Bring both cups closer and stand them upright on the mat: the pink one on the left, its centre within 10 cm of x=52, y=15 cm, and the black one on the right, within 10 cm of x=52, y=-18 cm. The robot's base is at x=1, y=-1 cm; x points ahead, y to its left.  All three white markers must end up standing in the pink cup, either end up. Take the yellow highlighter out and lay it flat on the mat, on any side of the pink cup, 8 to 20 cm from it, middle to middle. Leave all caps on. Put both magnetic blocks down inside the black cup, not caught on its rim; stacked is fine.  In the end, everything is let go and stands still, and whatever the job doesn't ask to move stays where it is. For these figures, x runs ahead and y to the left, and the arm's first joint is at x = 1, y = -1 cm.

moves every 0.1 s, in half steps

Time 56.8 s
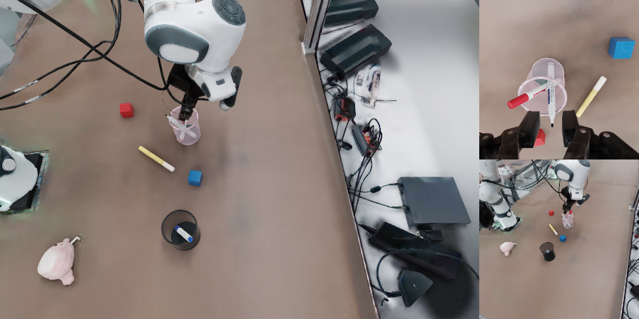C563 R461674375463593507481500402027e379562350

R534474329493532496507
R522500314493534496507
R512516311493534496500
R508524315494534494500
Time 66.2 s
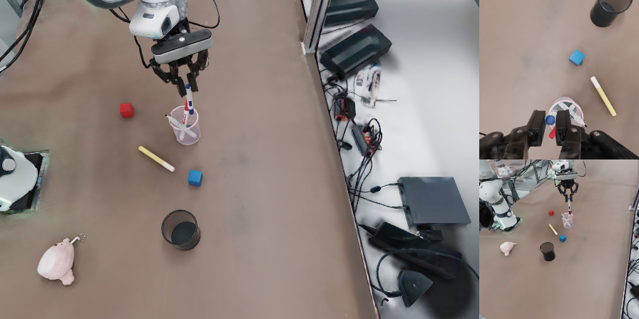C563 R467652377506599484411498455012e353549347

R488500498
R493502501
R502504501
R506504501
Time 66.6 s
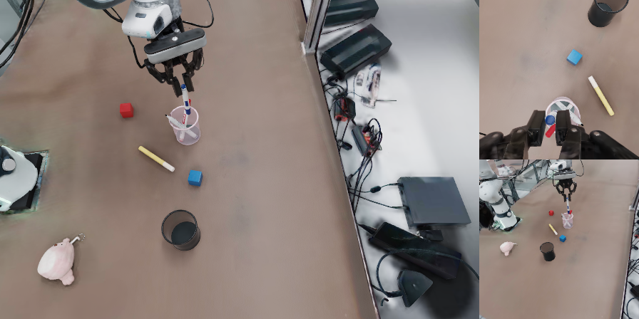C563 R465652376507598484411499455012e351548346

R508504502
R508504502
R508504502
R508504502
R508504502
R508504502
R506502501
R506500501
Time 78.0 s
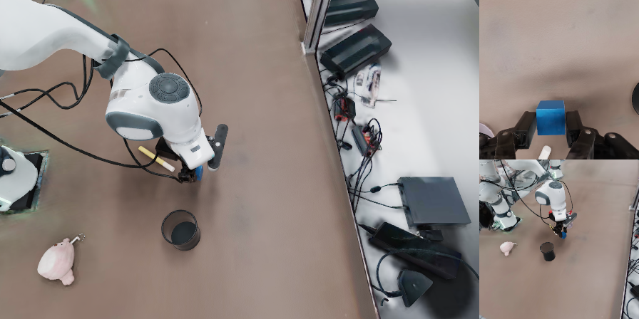C563 R467698343500600500482500402035e374557342

R480348453
R471380402
R466410363
R462448331495500502490
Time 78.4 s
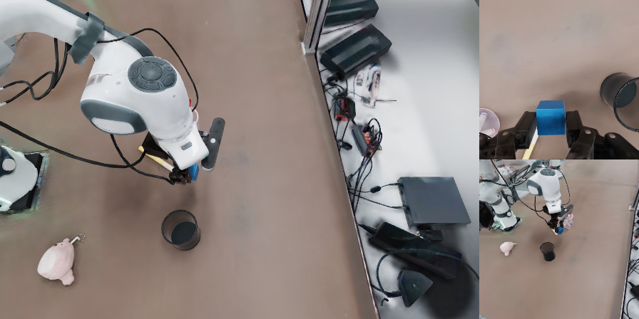C563 R466681331501600502482502402035e363552338

R460474319494500503490
R460498335494500503490
R464512357494500503490
R473534403
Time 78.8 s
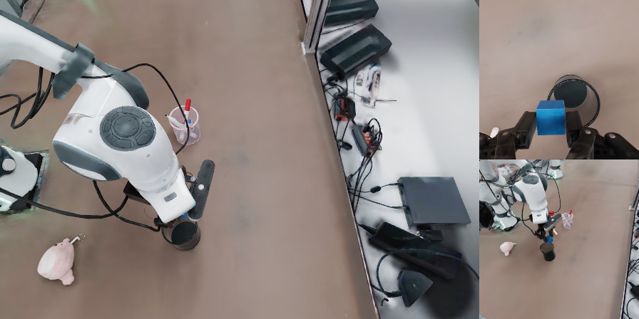C563 R462679306501600501481501402035e362551333

R483556440
R492560473
R497558489
R497538496
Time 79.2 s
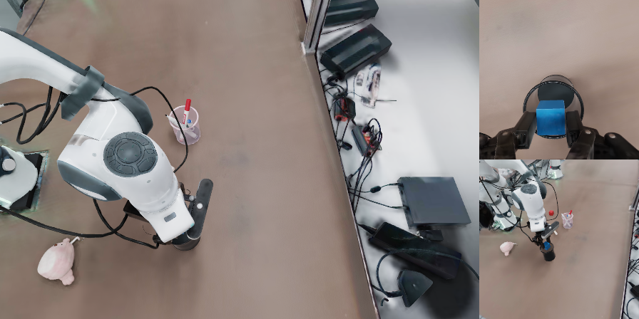C563 R460686301499600499482499402035e366553332

R498520499
R499504502
R499496502
R499496502
R499496502
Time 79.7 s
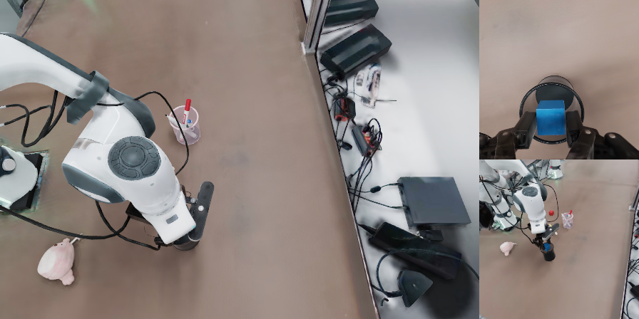C563 R460689300499600499482498402035e367554332

R498496504
R496496503
R495496504
R495496504
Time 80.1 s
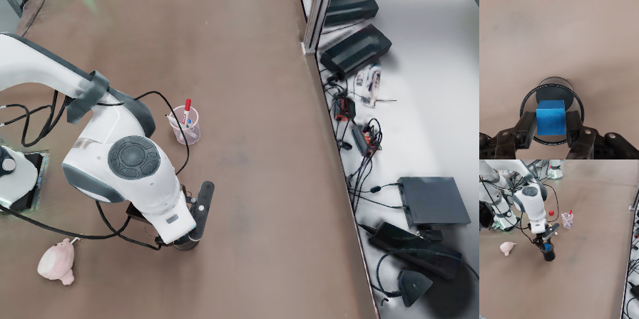C563 R461689300499600499482498402035e367554332

R494498503
R495496502
R495496502
R496496500
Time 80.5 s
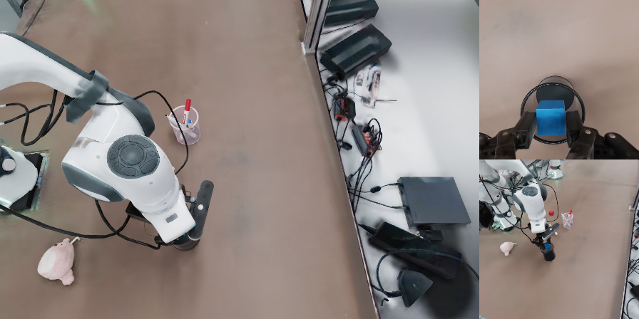C563 R460689301499600498482498402035e367554332

R497496501
hold
hold
hold
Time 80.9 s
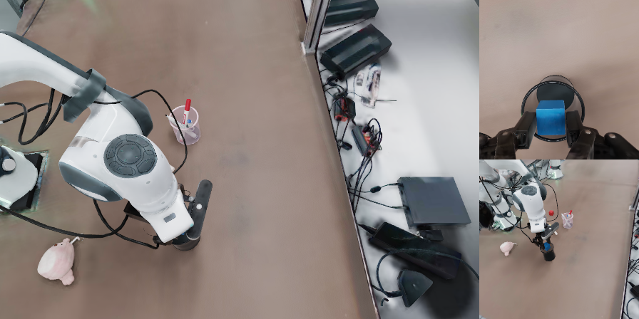C563 R460688301500600499482499402035e366554332

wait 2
R506514497
R512526495
R510544494
R508562493
R506570494
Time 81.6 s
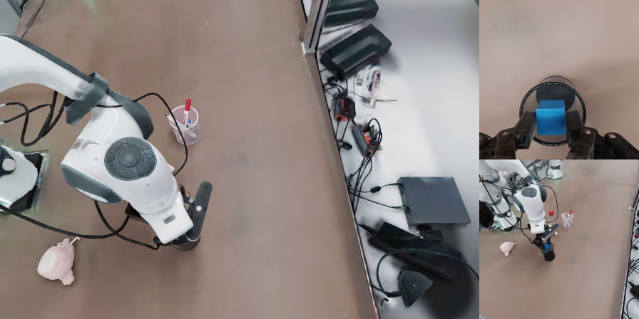C563 R460692301500600499481499402035e368554332

R505574496
R505560498
R505548498
R507532499
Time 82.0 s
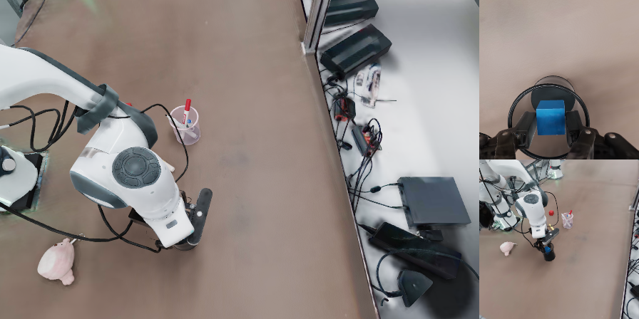C563 R459698300500600498480498402035e372557332

R509520500
R509514500
R509514500
R509514500
R509514500
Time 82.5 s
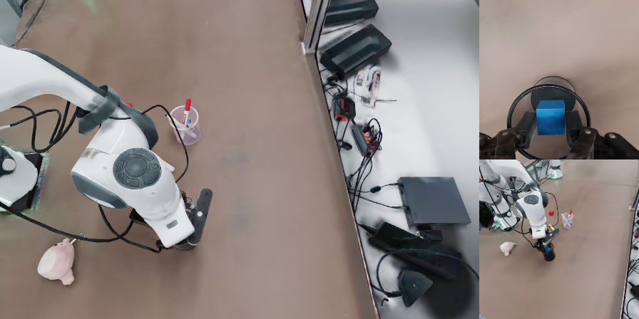C563 R459699301500600498481498402035e373557332

R509514500
R508512498
R507508495
R507504492
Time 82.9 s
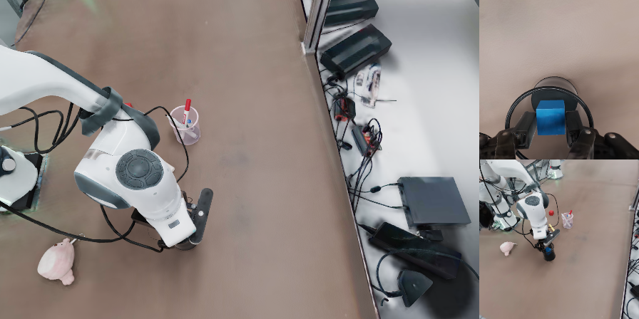C563 R459701301500600498482498402035e374558332

R507500495
R504498497
hold
hold
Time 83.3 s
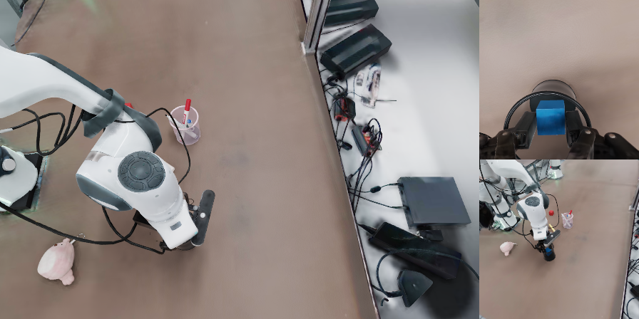C563 R461701300500600498482498402035e374558332

hold
R497498501
R497498501
R497498501
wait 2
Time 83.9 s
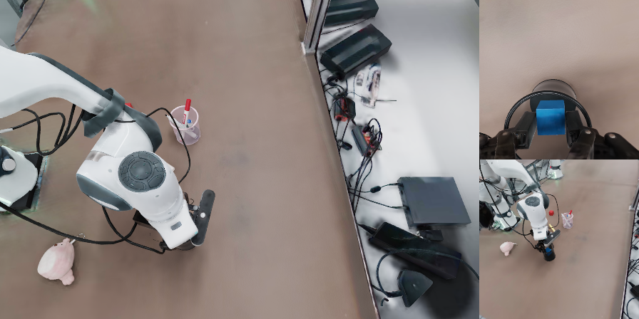C563 R460701300500600498482498402035e374558332

hold
R497498501500500500514
R497498501500500500505
R495472502500500500505
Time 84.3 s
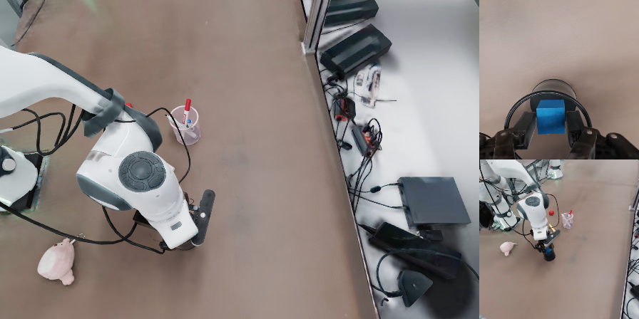C563 R461701301499600499482499402040e374558332

R492446502
R489416503
R486388504
R468386537498496499500
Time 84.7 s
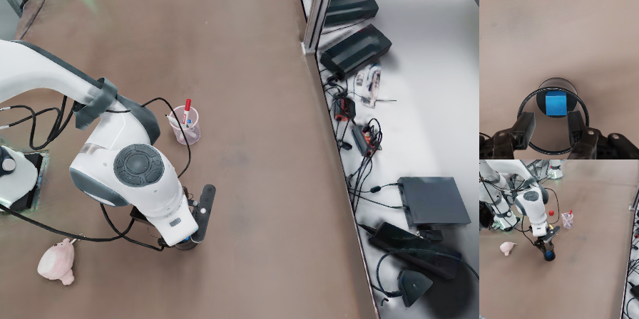C563 R461691302499600501483500402039e369555332

R448396570496492498500
R421438614496490500517
R400478650496488500517
R386512668496488500517
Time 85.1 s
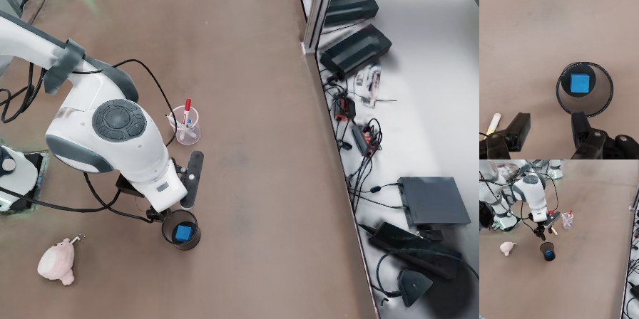C563 R456681314499600501488501401049e358550334

R383528668494486499507
R387530661493486496500
R389528658494486494500
R390526654495486493500
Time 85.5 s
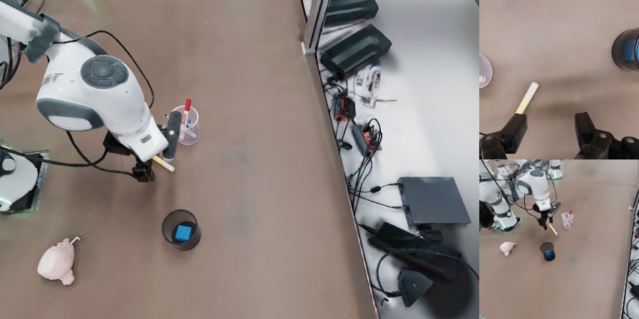C563 R441687340497600501496501400056e348547338

R391524653497486494500
R392522651497486494500
R394522652497488494500
R395522655498488492500
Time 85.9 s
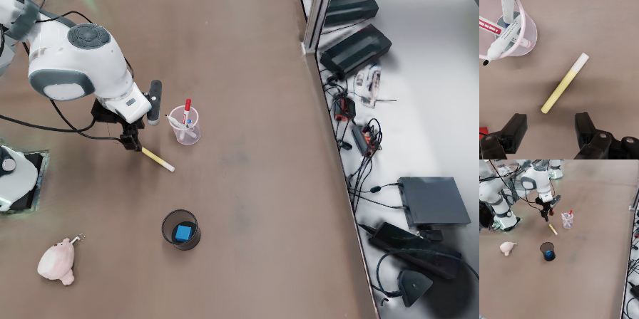C563 R425692368497600499506499400056e342546342

R396524657499488493500
R397524656501488494500
R398524654501490494500
R411524634501492494500
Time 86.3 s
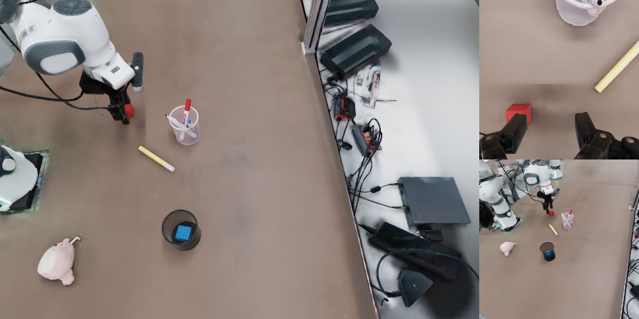C563 R412695390498600498514499401056e340546346

R425526616502494496500
R452524572
R475520537
R492516514
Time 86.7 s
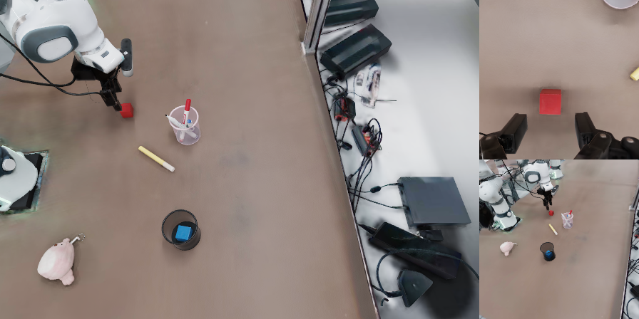C563 R403696403499600498519499402056e339546349

R499512506
R501510507
R501508507
R499508506
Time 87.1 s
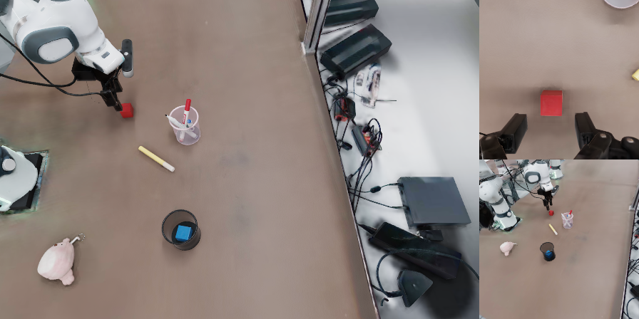C563 R403697404499600499518499402056e340546350

R498506504
R496504503
hold
hold
